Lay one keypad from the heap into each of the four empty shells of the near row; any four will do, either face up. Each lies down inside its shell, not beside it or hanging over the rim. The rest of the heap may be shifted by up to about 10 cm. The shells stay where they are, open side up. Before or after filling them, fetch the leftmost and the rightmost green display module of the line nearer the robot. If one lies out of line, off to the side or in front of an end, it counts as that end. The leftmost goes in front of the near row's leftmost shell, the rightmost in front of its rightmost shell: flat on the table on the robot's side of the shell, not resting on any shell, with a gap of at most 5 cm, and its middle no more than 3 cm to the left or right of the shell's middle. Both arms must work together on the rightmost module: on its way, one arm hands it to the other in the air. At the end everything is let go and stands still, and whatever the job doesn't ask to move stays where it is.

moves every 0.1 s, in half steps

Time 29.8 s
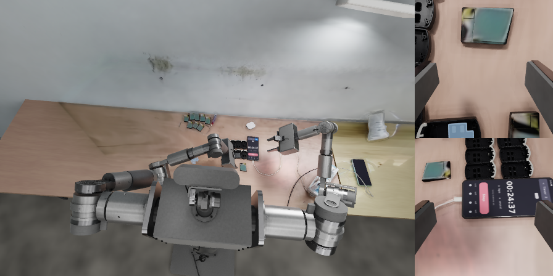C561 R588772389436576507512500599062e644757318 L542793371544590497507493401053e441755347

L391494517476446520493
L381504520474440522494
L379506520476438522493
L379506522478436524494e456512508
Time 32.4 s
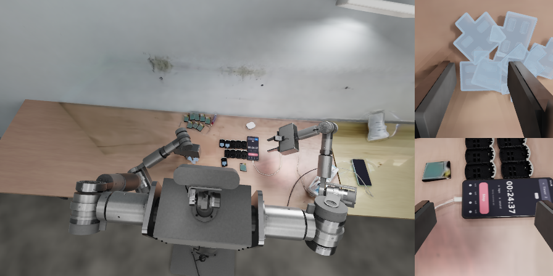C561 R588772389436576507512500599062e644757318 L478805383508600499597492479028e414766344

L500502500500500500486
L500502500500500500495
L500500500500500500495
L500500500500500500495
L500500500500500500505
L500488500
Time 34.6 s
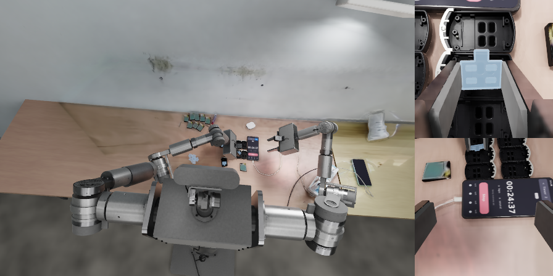C561 R588772389436576507512500599062e644757318 L553800389552585497495500400023e442745356

L538508493
L516502499
hold
hold
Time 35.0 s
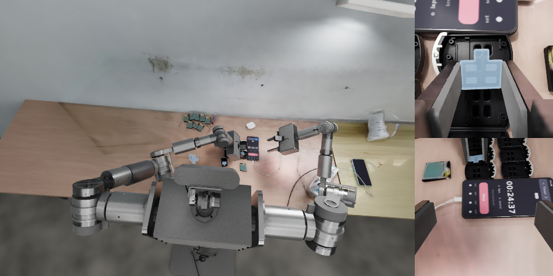C561 R588772389436576507512500599062e644757318 L557801388552585497494500400023e445742357

hold
L506502499
L510504499
L512504501
L512504501
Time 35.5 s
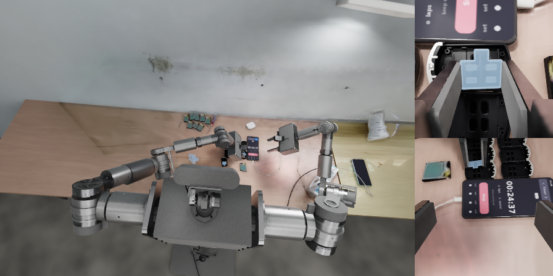C561 R588772389436576507512500599062e644757318 L559802388552585497494500400023e445739359

L506500503502500502514
L500498502502500500506
hold
hold
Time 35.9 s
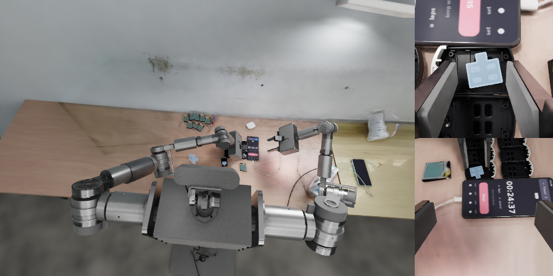C561 R588772389436576507512500599062e644757318 L559802388552585498494501400030e445737361

hold
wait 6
L496490500
L494478501
L476460502498496504500e491518493
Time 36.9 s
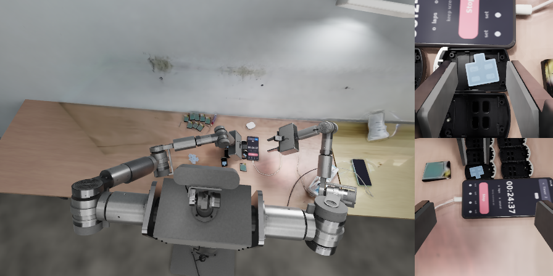C561 R588772389436576507512500599062e644757318 L559800388552585498494501400030e444737361

L458444502499494506500e483524491
L435464491493486511500
L405488492492480519500
L387502493492476523500
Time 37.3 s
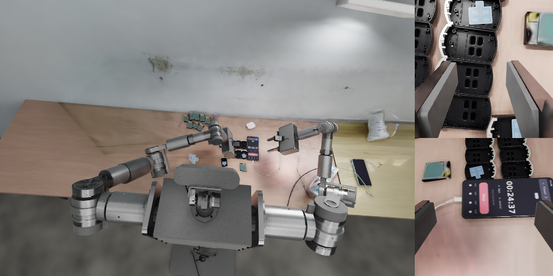C561 R588772389436576507512500599062e644757318 L541792387542591499508495400030e437742361

L381508492492472527500e464544483
L379510492494470527500e472548472
L386510481494470523500
L380508486496472524500
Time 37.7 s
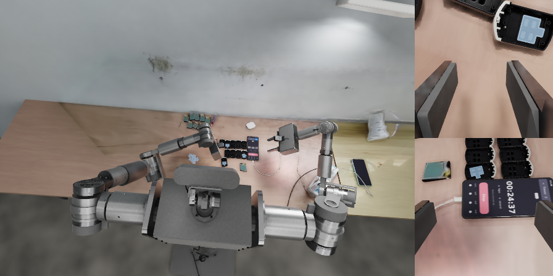C561 R588772389436576507512500599062e644757318 L515793385522598502532495405030e429749358

L379508490498470526500
L383508490500470526500e474536474
L387510489500472524500e477540468
L417516487499478516500
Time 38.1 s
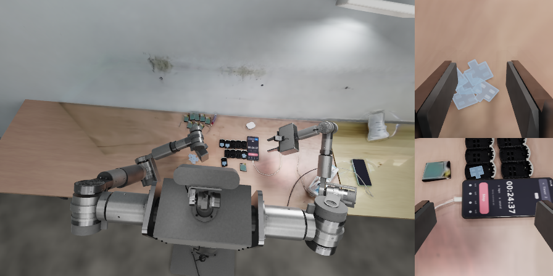C561 R588772389436576507512500599062e644757318 L490795383503600505552502415030e423755354

L439522491501484512500
L467526495501492506500
L488530497e500522476
L496518498e506516479
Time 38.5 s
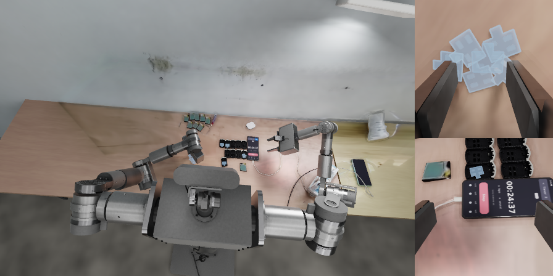C561 R588772389436576507512500599062e644757318 L483800382498600505557506418030e420759351

L501506494
hold
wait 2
L500510500
L500520500
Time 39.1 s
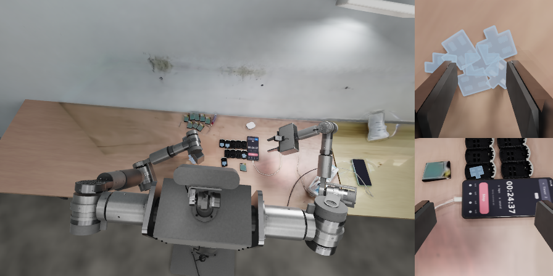C561 R588772389436576507512500599062e644757318 L484802382499600505557505418030e420760350

L498524500
L498524500
L498516500e510514481
L498506500e514512479
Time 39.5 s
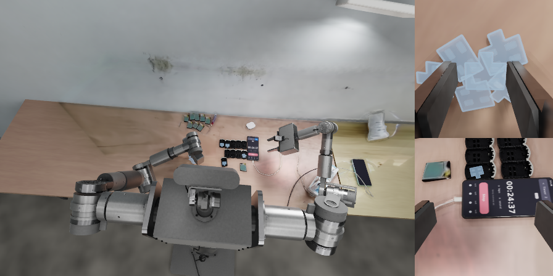C561 R588772389436576507512500599062e644757318 L484806383498600506557506418030e420762348

L503504494498500498488
L502502498498500500488
L500500500498500500495
L500500500500500500495
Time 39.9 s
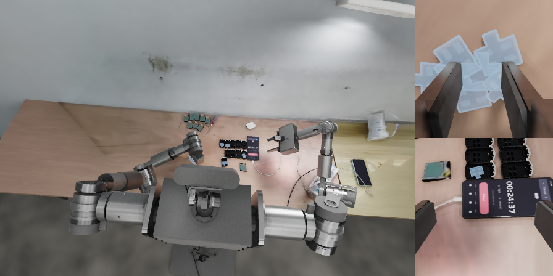C561 R588772389436576507512500599062e644757318 L484806382499600504557504418023e421763347

L500500500500500500495
L500502498500500500505
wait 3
L500488500
L500474500
L514458503500506496500
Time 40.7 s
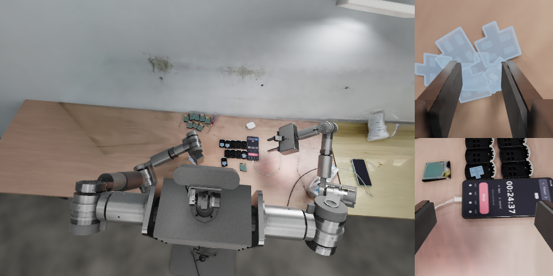C561 R588772389436576507512500599062e644757318 L483804382498600504557505418023e421762347

L531446507499510494500
L565462513499522486500
L596482518500532478500
L608492521502536476500
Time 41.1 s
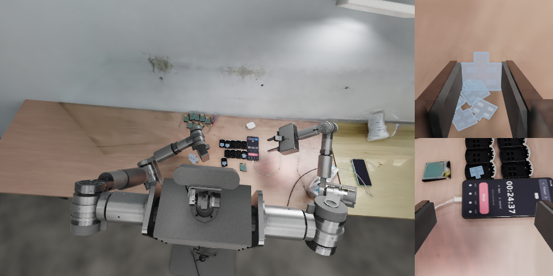C561 R588772389436576507512500599062e644757318 L499797384511599502539498408023e427757351

L618494520502540474500
L620496520504540474500
L620496522508540471500
L620498518510538473500
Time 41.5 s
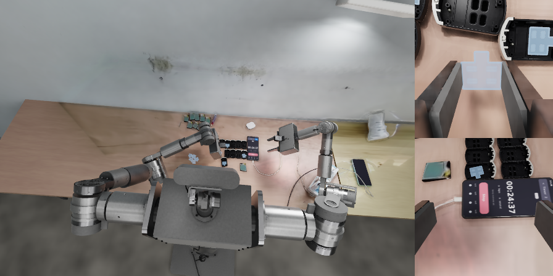C561 R588772389436576507512500599062e644757318 L522797388530595500511496401023e433752354

L620502516510534475500
L603514507505518486500
L584524497502504496500
L560518493e528450526
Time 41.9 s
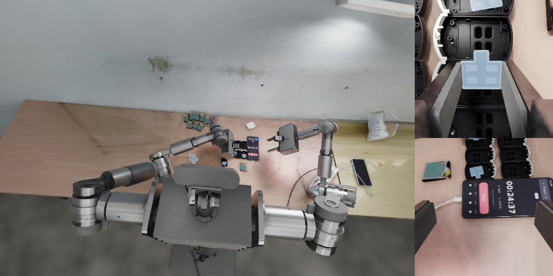C561 R588772389436576507512500599062e644757318 L546800389542591498495500400023e443744356

L530510501
L512504505
hold
hold
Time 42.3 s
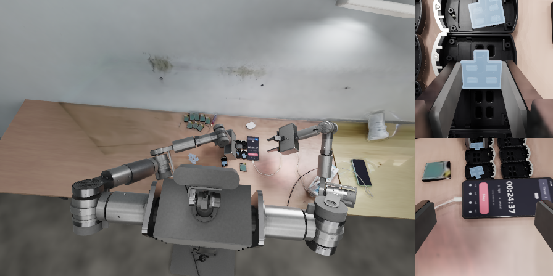C561 R588772389436576507512500599062e644757318 L549802390541591498494501400023e445739359

hold
L506498499
L508500499
L508500501500502502500
L510500499
